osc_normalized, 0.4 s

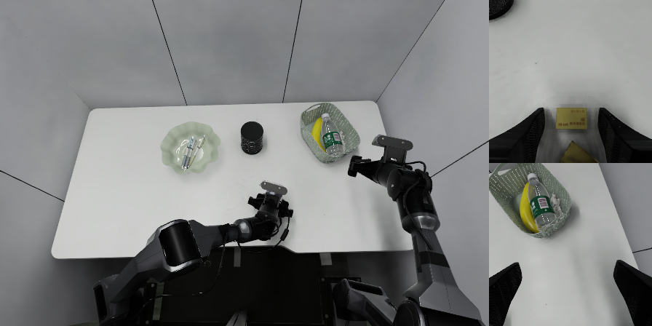R 320 -382 221, 55 -13 -82, -24 -97 0, 99. L 297 -122 15, 57 -21 -79, -33 -94 0, 55. Camera 17 -36 899, 43 1 -90, -2 -100 -2

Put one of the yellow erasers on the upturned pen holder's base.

[0.000, 0.000, 0.000, 0.000, 0.000, 0.000, -1.00, -0.002, 0.001, -0.002, 0.000, 0.000, 0.000, 0.15]
